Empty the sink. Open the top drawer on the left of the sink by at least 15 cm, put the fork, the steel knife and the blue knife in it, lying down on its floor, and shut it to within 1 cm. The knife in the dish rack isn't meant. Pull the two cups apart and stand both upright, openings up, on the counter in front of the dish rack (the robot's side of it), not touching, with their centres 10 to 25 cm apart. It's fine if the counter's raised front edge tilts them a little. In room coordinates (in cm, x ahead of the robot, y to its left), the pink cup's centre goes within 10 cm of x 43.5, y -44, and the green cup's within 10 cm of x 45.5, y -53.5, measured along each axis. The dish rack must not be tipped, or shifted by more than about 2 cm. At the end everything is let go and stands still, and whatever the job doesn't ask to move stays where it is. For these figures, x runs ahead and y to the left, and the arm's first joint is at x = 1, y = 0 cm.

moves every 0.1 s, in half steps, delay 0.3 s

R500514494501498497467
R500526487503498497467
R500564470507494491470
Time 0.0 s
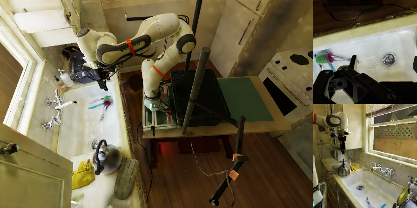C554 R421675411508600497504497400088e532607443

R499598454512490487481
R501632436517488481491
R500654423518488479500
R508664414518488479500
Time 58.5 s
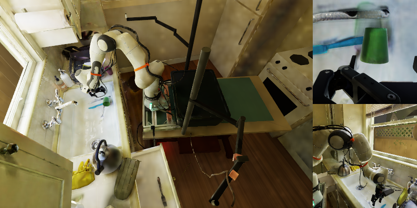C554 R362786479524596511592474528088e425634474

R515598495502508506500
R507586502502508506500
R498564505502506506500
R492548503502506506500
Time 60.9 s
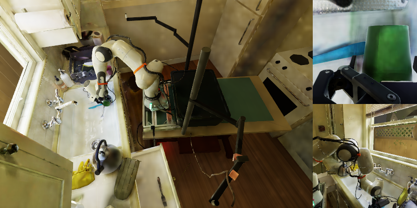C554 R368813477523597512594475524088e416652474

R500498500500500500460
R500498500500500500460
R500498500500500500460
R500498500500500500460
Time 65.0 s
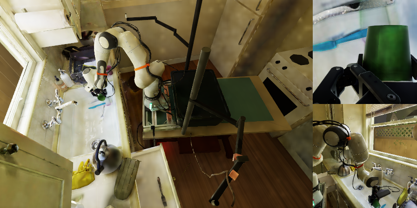C554 R364781475505600498600495507069e434626477

R564388566473558518490
R565406577473558518490
R570430590473560518490
R570446601473560518490
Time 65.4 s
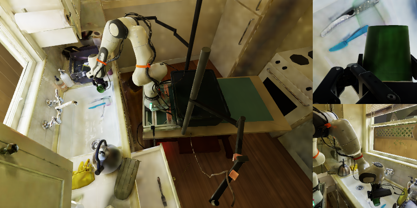C554 R368763483494598483598502480069e451615482

R572464614473560518490
R571476623471560519490
R564486632469558521490
R555490638464558525490
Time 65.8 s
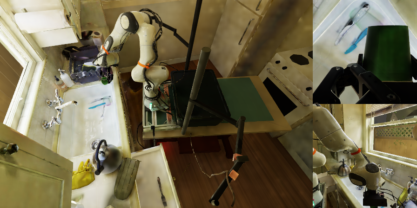C554 R382752500477593472584505446069e472610486

R536492651461554533490
R518490665460550542490
R490492682461542552490
R474498692464536560490
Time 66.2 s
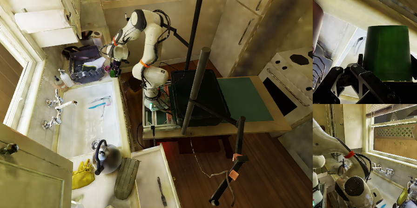C554 R394751518462588471566503425069e486612491

R448504695463534564490
R429510695465532568490
R400516686465530568490
R382520676466530567490
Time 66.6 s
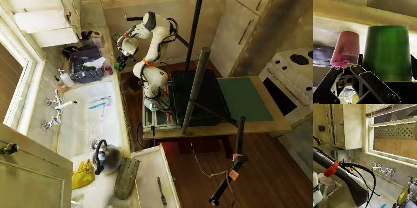C554 R398749543439573469547502412069e502625502

R363530640472524552490
R348536609477518542490
R350540568484510527490
R360538541490504514490
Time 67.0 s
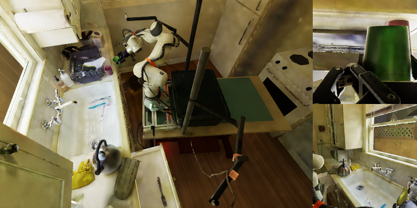C554 R385749570414543472531500405069e507652515

R392538525494502506490
R421536522494502502490
R457538522494504500490
R482540521494504500490
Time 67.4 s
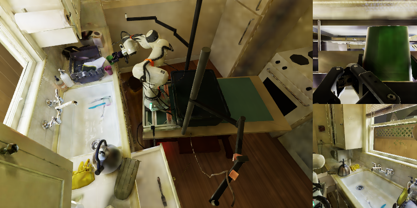C554 R364753575409532473528499404069e497669521

R496542518493504498490
R501540515493504498490
R501538510495502498490
R500538506e475514500
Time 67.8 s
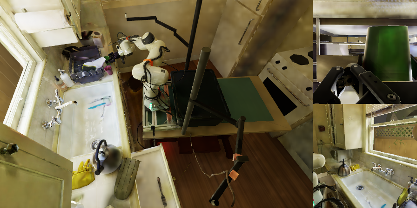C554 R359754577409531473528499404069e491673521

R499536504e473510501
R499536503
R501536502
R503532501
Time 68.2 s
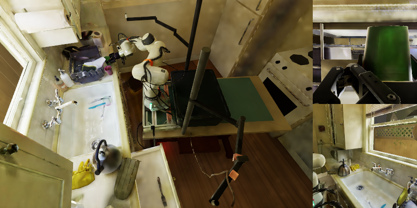C554 R359757578408530475526498403069e490675521

R504530501
R504528501
R504526499
R502522499
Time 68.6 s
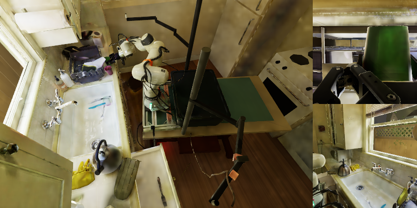C554 R359758578408530475525498403069e489676522

R500514500
R498508501
R500506500
R503504501
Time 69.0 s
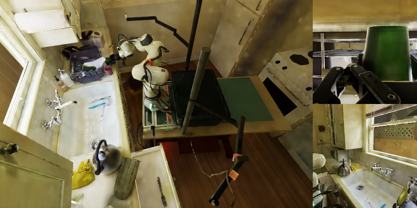C554 R359761578409531474527497404069e488676522

R503504501
R503504501
R502504499
R502504499
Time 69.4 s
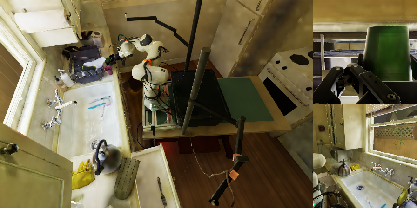C554 R359761578409531473527497404069e487677522

R503504501
R503504501499500498519
R504504501499500498519
R504504501499500498519
R500500500500500500512
R510484503501500496500
R521476505505500490500
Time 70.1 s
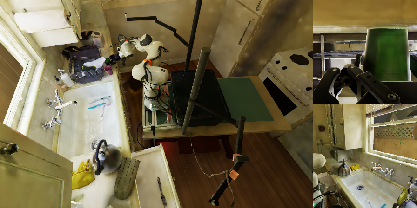C554 R360762578409531474527497404080e487677522

R558456513510498473500
R595438517516498456500
R612426486519496440500
R616420450521496429500
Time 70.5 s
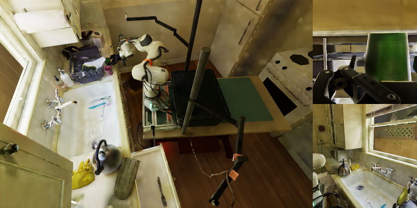C554 R361762580409534475526498403088e488672521

R606428405521496421500
R598440374521498416500
R591452345522498414500
R587456327524500413500e401270327
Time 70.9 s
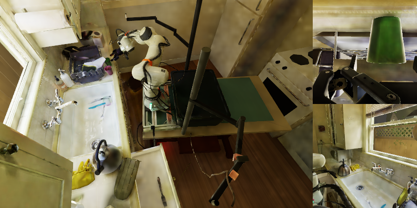C554 R371752582418553478526500404088e488655518

R573466311524500424500e402302318
R560472303523500434500
R543486298522498450500
R533502299518498460500
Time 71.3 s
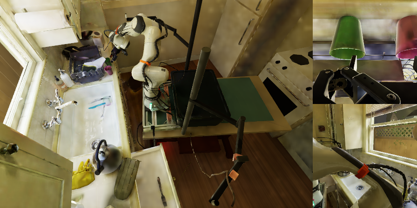C554 R377745563443580481529498404088e480627504

R520516306516496467500
R508524313515496471500
R490532321515496476500
R475536327514494478500
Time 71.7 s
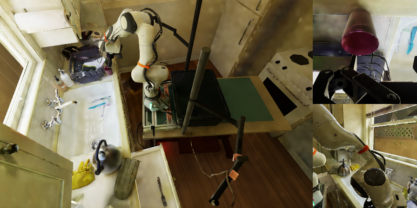C554 R376743529466593486531497405088e467609483

R457544337514494478500
R445552345512494481500
R432572363512494481500
R420594376510494481500
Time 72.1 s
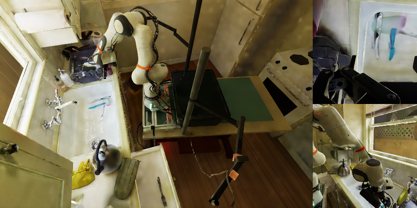C554 R371748505476597489535498406088e459606473

R410620402509496482500
R405640423507496483500
R411646447505496483500
R419646463505494483500
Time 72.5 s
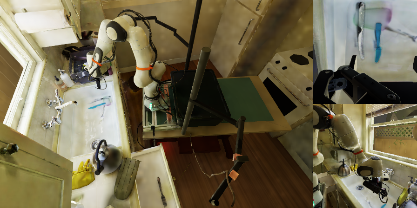C554 R360757483487599494538500408088e445610466

R429630474505496485500
R438616480505496485500
R449594482504496488500
R458578483503498490500
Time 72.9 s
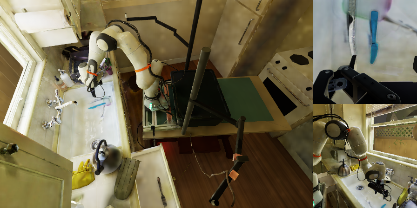C554 R346777472495600497541500409088e426626463

R471558489504498492500
R483544493502500493500
R494528496
R501518496
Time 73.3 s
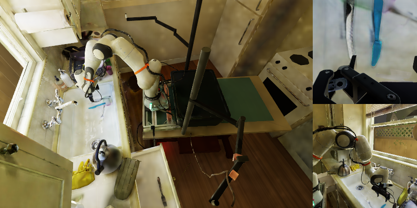C554 R339789470499600499543499410088e418638461

R505512496
R509510495
R511510494
R513510493
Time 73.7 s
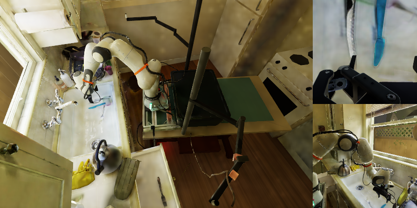C554 R337791470499600499543499410088e416641461

R510510492
R506506494
R502502495
hold
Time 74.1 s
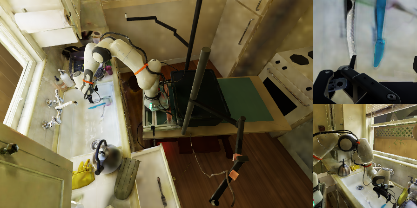C554 R338792470501600499542499409088e416642461

hold
hold
R505512502500498500460
R512524504500498500460
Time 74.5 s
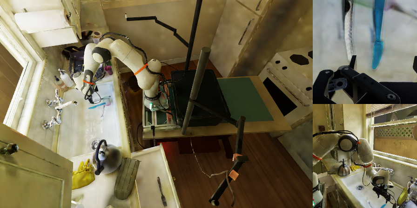C554 R338792469501600499542499409088e415642461

R525556510500500500460
R533584516501500502460
R528598520501500504466
R521600516499500504475
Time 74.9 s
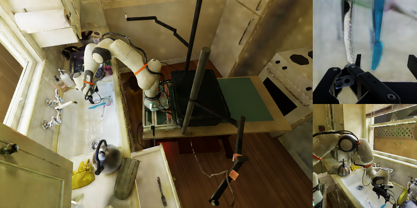C554 R339794469502600499543499410069e415643461

R507582513500500506486
R493564509500498506495
R486544509500498506500
R486532507
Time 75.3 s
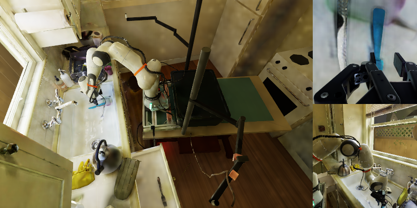C554 R345807471504600499542498409032e413650462

R486522507
R489518506
R491514505
R491512505
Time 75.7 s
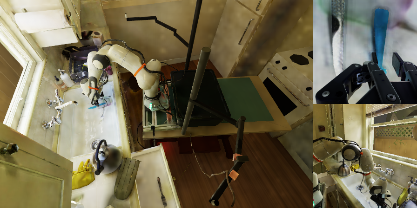C554 R345814471503600499542497409030e411657463

R494510506
R494510506
R494510506
R494510506
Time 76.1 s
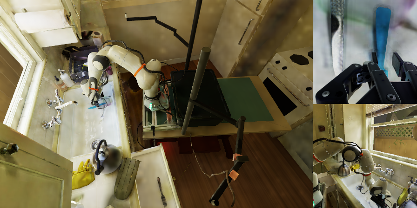C554 R345815471503600499542497409030e411658463

R494510506
R494510506
R494508506
R494506506
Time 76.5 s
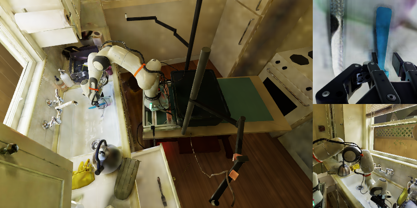C554 R345816471503600499542497409030e411659463

R494504506502496506500
R494504506
R498504505
R501504502
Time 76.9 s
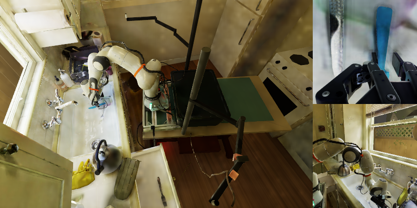C554 R345817471503600499542498409030e410660463

R503504501
R504504501
R504504501
R504504501
